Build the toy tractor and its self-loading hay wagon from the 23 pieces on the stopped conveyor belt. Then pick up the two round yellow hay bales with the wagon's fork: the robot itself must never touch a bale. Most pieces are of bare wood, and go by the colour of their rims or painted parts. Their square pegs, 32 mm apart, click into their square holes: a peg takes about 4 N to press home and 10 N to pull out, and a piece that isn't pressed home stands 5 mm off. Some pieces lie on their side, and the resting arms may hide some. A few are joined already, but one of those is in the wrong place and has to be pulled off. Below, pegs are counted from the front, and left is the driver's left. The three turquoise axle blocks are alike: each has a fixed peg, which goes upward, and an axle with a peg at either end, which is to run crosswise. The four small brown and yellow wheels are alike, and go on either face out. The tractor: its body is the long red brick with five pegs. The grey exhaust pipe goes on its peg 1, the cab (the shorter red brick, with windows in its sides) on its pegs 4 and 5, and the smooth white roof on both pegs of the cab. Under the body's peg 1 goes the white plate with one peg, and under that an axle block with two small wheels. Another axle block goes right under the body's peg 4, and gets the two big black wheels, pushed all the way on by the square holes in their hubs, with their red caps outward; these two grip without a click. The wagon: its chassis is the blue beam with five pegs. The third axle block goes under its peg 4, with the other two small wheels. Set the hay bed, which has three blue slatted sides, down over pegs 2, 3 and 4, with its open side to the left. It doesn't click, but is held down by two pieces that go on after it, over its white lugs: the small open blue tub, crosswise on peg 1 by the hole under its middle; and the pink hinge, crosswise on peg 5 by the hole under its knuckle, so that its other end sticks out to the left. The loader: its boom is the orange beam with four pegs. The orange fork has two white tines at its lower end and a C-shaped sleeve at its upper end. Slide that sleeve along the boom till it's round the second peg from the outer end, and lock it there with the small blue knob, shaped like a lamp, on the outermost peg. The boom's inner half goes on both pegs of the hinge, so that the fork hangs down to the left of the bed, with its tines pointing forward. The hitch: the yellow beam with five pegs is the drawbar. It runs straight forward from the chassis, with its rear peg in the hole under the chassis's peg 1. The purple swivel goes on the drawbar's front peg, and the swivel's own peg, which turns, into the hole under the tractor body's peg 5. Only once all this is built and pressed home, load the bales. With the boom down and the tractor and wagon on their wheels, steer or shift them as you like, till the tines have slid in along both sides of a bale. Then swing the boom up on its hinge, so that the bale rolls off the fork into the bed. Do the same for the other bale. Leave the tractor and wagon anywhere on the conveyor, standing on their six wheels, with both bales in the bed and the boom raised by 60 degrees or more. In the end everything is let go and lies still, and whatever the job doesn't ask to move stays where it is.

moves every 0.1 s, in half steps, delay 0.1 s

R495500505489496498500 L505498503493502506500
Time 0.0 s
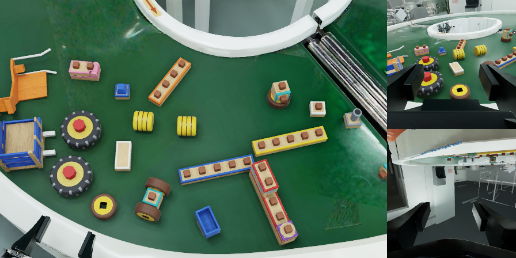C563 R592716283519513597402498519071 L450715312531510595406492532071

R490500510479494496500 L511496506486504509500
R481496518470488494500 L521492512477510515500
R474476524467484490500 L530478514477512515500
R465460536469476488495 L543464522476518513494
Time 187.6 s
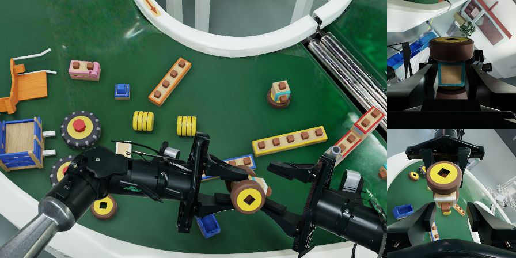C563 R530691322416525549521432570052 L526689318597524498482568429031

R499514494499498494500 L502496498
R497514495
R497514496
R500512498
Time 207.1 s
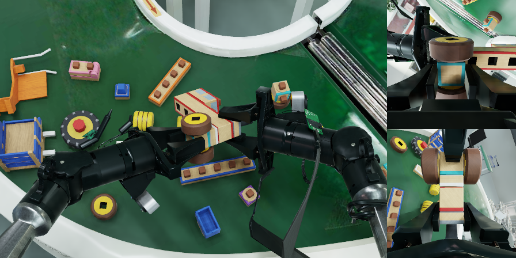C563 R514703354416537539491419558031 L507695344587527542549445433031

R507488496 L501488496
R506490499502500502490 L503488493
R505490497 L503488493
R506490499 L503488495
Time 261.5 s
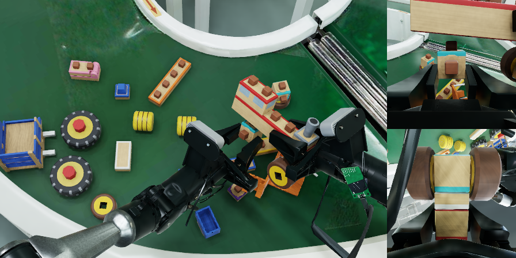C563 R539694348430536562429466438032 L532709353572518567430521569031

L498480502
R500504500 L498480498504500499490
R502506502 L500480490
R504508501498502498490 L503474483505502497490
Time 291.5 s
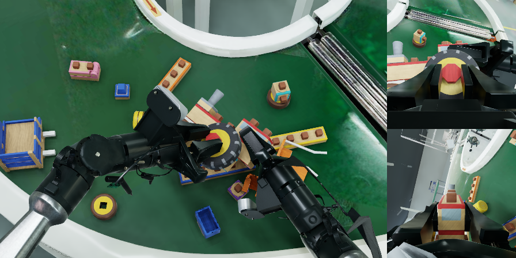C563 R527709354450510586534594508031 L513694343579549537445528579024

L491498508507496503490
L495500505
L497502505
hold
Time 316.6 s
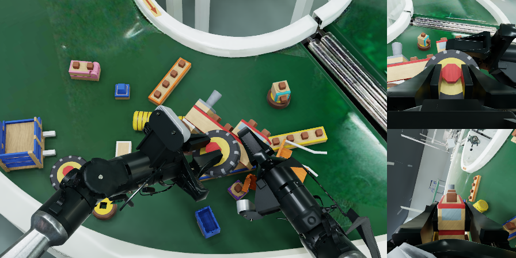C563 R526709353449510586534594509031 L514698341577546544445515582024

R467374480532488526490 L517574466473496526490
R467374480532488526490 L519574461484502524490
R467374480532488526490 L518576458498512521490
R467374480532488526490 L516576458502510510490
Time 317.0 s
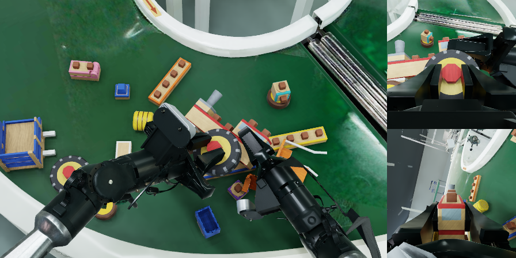C563 R527709354450510586533594508031 L514698341573550547440514579024

R467374480534488526490 L514574458498500500490
R467374478533488524490 L511572465491506498490
R465374479532488526490 L508570472485514499490
R465376479532488526490 L508566478486522501490
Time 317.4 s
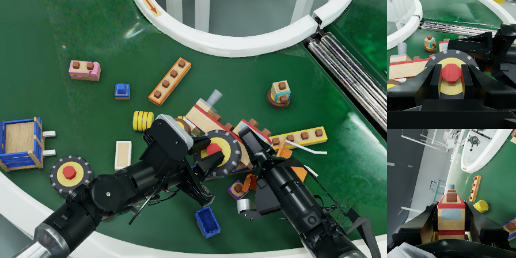C563 R527709354450510586534594509031 L514698340574543552439511578024

R465376479532488526490 L508566478484522503490
R469386478530490525490 L511574475474514512490
R469392478527488523490 L517580472459506519490
R469394478527488523490 L518582470467506519490
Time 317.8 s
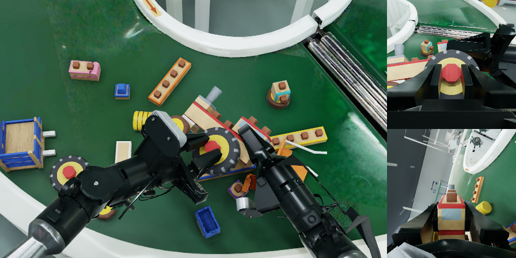C563 R526707354450508586532594510031 L513696341577541549442513581024

R469394478527488523490 L519584463480510521490
R469394478529488521490 L519586461486514519490
R469394478529488521490 L519586461483512516490
R469394478529488521490 L517586464480512514490
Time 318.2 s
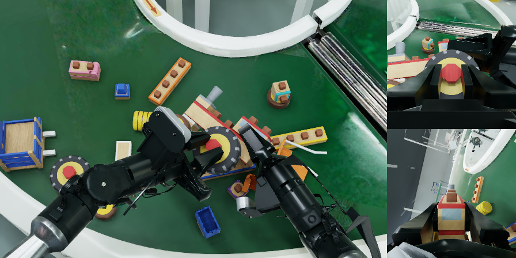C563 R527707354450508586531594510031 L514696341575544549441513579024

R469394478529488521490 L517586464480512514490
R467394478529488521490 L517586462480512514490
R467394476529488521490 L517586462480512514490
R469394478529488521490 L517586464480512514490
R467394476529488521490 L515586464480512514490
R467390476531488520490 L517588462482514514490
R464384475531488522490 L516590460487516515490
R464386475531488522490 L518592458481512518490
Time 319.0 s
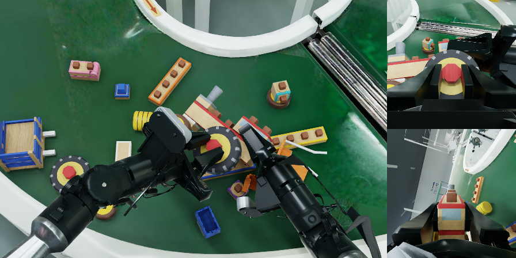C563 R527707354450508586531595509031 L514696341575544549441512580024

R464386475531486522490 L518594458474508522490
R471410479524490518490 L515578464475506515490
R479434486519492512490 L513562473482508510490
R486456491513494505490 L508550480489508504490
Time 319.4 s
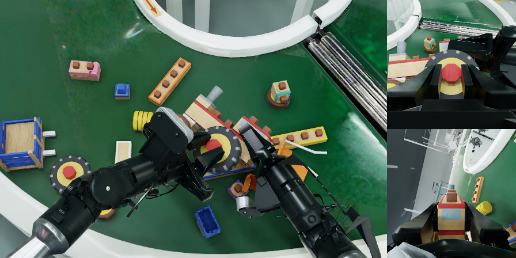C563 R527707354450508586531595509031 L514696341574545551439512578024

R493472495509496502490 L507538486492508502490
R493474495509496502490 L505538487492506502490
R497488496506498499490 L504532489492504502490
R500500498502498498490 L503526493492502502490
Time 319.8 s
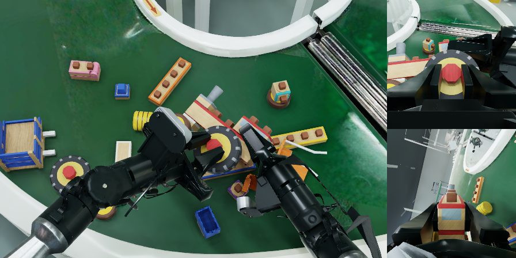C563 R527706354450508586531594510031 L514695341575543550440513579024

R502508500499500496490 L503520493494502501490
R506514501497500496490 L501516496
R508518500497502495490 L502514498496500501490
R508524500494502493490 L500510500
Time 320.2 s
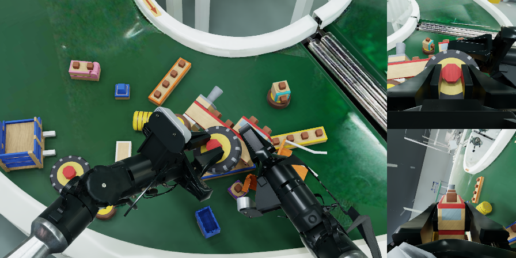C563 R527707354450508586532594510031 L514696341575543550440513579024

R509528502494502493490 L500506500498498500490
R513532501492502491490 L498504502
R513538501492502491490 L499500504500498498490
R513538503492502491490
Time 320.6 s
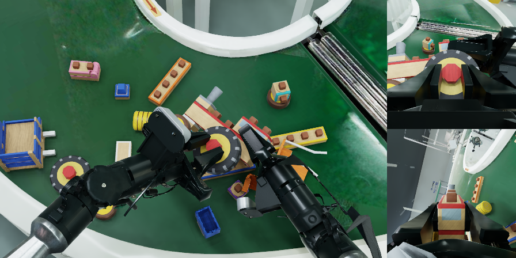C563 R526707354450508586532594510031 L514696341575543550440514579024

R513536503492502491490
R513536501492502491490
R513538501492504491490
R513538501492504491490
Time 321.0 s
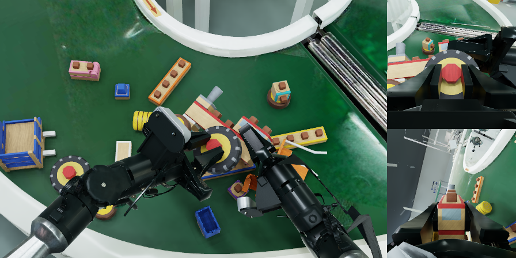C563 R527707354450508586532594510031 L514696341575543550440513579024

R511538502492502491490
R511536502492502491490
R510534500492502491490
R508532500493502493490
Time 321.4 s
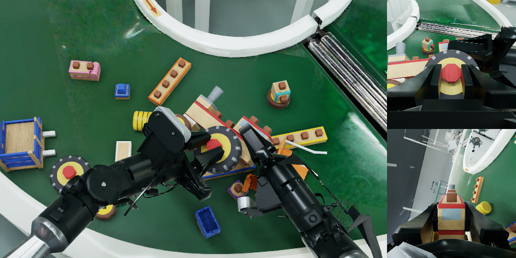C563 R527707354450509586533594510031 L514696341575543550440514579024

R508528500493502493490
R509524502495502495490 L498494502
R509520502495502495490 L498492500
R507518503 L498490502
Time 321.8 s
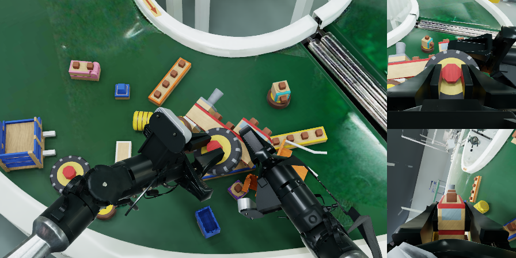C563 R527708354450510586533594509031 L514697341575544549440515579024

R507516503 L498490502
R506514501 L498490502
R506512501 L498490500
R504508501 L498492500
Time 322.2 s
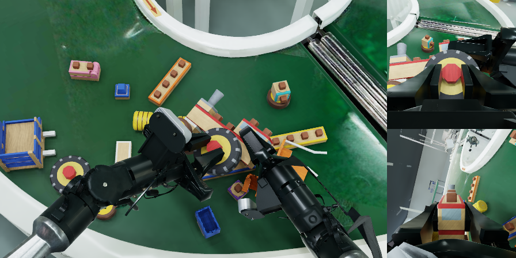C563 R527709354450511586535594508031 L514697341575544549440515579024

R502506502 L498492500
R498496500 L500494500
R487470499508498509490 L504504497
R485460499510496510490 L503510495
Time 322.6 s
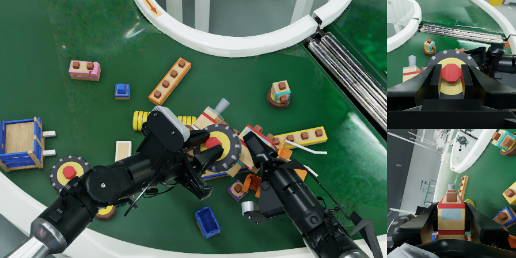C563 R530716354453519586540592502031 L514695342575542551439514578024

R485462499510496508490 L503510495
R489468498508498509490 L504510497
R492474500507498505490 L502508498
R496484501 L501508496
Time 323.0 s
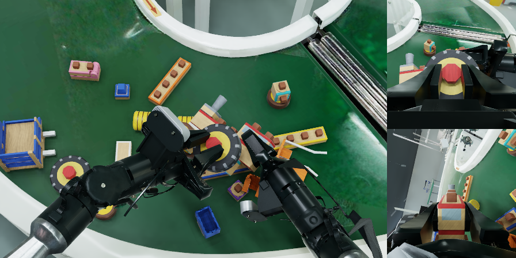C563 R528713354451515586537593505031 L514695342575542551439513578024

R500492502 L503508495
L502508498
L502506498
L500506500
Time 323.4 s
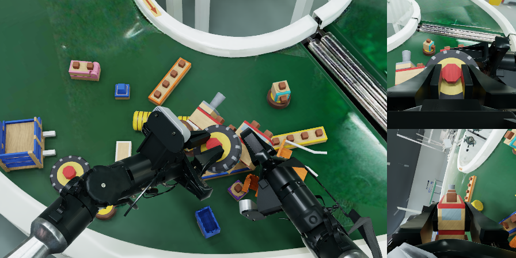C563 R528711354451513586536593507031 L514695341575542550440513579024

L500504500
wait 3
R498492498500500502490 L495492495
R494482499503500504490 L492482491498502500490
R496486499 L489476488504500501490
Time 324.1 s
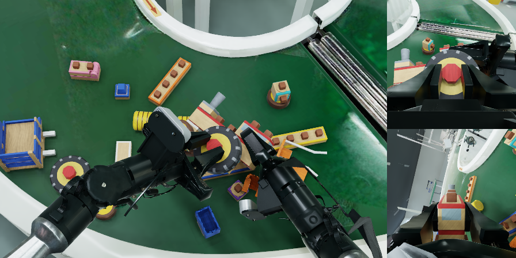C563 R528711354451512586536593507031 L514696341575543549440514579024

R496492499 L491470486512496500490
R496498499 L491466488516494499490
R496500499 L492472489516492499490
L490476492516492499490
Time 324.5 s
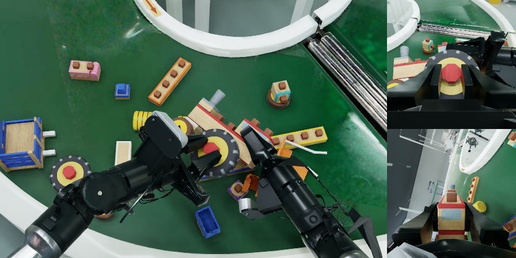C563 R528709354451511586535593508031 L512693338575542551440512579024

L491476494518492498490
L491476496518492498490
L492480502514492499490
L493482506512494500490
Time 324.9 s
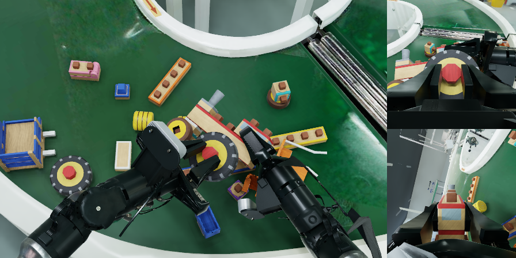C563 R527709354450511586535594508031 L512692336574539554438507578024

L493486507508494500490
L495486507508494500490
L496486509508496500490
L496486509508496498490
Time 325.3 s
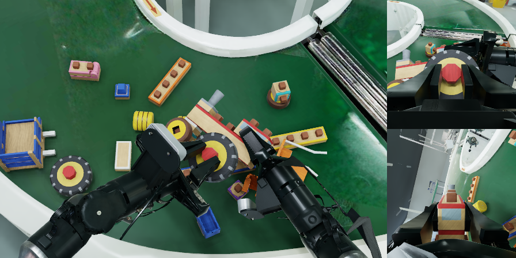C563 R527709354450511586535594508031 L512692335574539555438506578024

L496486509508496498490
L495490507
L498496502
hold
